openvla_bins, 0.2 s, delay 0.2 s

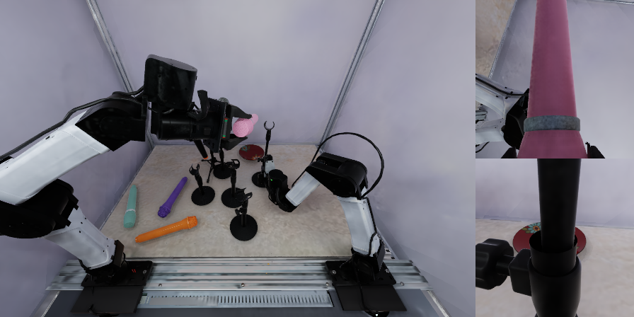R 132 47 823, -14 -55 82, 99 -11 10, 14. L 16 -76 391, 79 -9 61, 18 -91 -38, 44. Camera 662, 0 -76 -65

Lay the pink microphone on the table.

132 126 130 128 128 128 0 111 128 131 135 121 134 0
